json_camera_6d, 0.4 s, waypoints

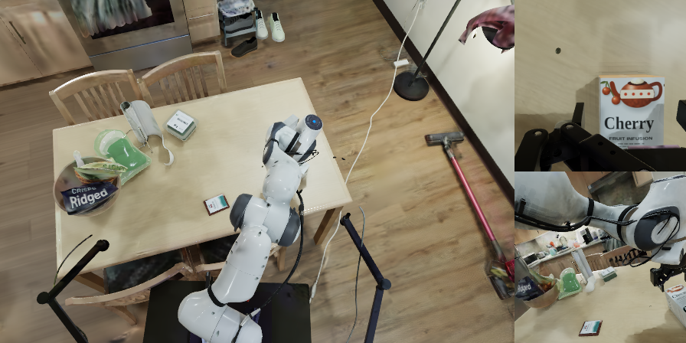R 139 -83 1702, -20 28 94, 74 -58 33, 87. Camera 1589, 1 -46 -89
{"arm": {"position": [0.139, -0.083, 1.702], "rotation": [-0.641, -0.762, 0.092, 0.741, -0.583, 0.333], "gripper": 0.087}}

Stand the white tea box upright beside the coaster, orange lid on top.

{"arm": {"position": [0.143, -0.064, 1.749], "rotation": [-0.620, -0.780, 0.080, 0.761, -0.574, 0.303], "gripper": 0.088}}
